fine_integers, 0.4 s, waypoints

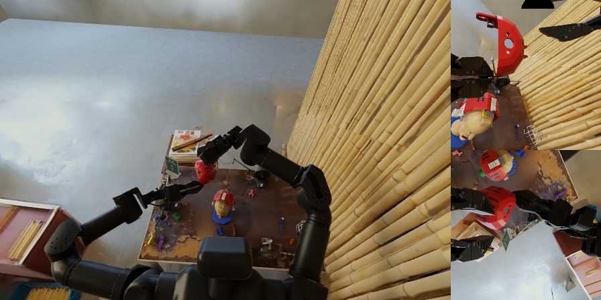R 524 111 479, 21 48 -85, 55 66 51, 41. L 472 130 328, 53 -80 -29, -79 -34 -52, 4. Camera -99 -3 1261, 66 1 -75, 5 -100 2
52387,11122,47921,9606,28180,8377,4138,47173,12962,32786,16691,-16418,17061,361

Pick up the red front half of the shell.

53245,11314,48836,10709,27108,9754,4120,48444,16706,34929,17292,-16120,18466,0
